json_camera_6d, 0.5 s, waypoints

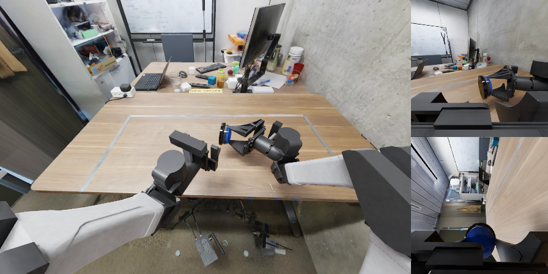R 96 -6 544, -68 -50 54, 4 70 71, 70. L 16 36 492, 50 -63 59, 86 35 -36, 64. Camera 532, -1 -69 -73
{"right": {"position": [0.096, -0.006, 0.544], "rotation": [0.731, -0.506, 0.457, 0.044, 0.705, 0.708], "gripper": 0.070}, "left": {"position": [0.016, 0.036, 0.492], "rotation": [-0.025, -0.694, -0.720, 0.864, 0.347, -0.364], "gripper": 0.064}}

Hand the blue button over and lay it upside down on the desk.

{"right": {"position": [0.090, -0.015, 0.543], "rotation": [0.731, -0.497, 0.468, 0.020, 0.701, 0.713], "gripper": 0.058}, "left": {"position": [0.019, 0.041, 0.497], "rotation": [-0.005, -0.701, -0.713, 0.860, 0.360, -0.361], "gripper": 0.064}}
